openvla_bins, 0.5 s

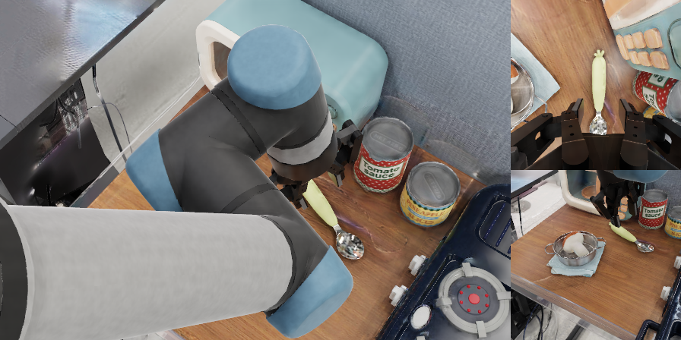R 75 20 883, 21 39 90, 84 -55 4, 42. Camera 847, 0 -51 -86

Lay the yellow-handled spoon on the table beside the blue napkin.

129 130 142 128 128 128 105
